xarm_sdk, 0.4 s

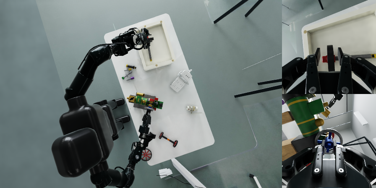R 365 -8 199, 54 84 1, 24 -17 96, 24. L 544 495 229, 58 16 -80, -18 -93 -32, 42. Camera 334 84 1414, 1 4 -100, 95 -32 0
right.set_servo_cartesian([364.5, -7.8, 198.9, 89.3, -17.1, 147.2])
right.set_gripper_position(230)
left.set_servo_cartesian([543.6, 495.0, 228.8, -158.4, -31.1, -22.3])
left.set_gripper_position(409)

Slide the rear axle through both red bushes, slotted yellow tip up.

right.set_servo_cartesian([364.5, -7.8, 198.8, 89.3, -17.2, 147.1])
right.set_gripper_position(185)
left.set_servo_cartesian([549.3, 507.7, 212.8, -159.2, -31.9, -18.8])
left.set_gripper_position(403)
